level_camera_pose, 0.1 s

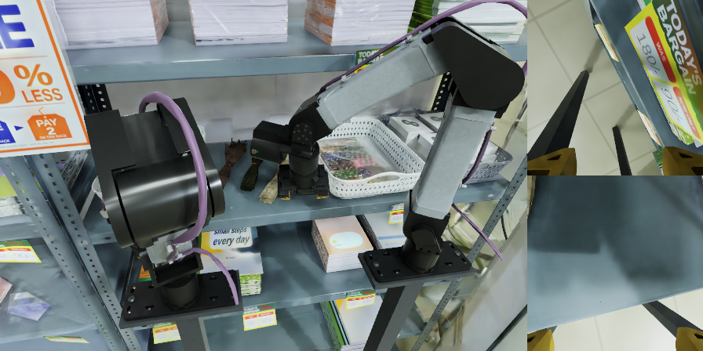R 92 462 564, 10 90 42, 99 -9 -5, 58. L -232 521 456, -20 97 16, 30 -9 95, 39. Camera 521, 0 59 81, 100 0 0
R523616391510590542599491495058 L442630364480597516530491595039

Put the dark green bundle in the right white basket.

R516613397514583555599492487058 L440633363481597516523489597040
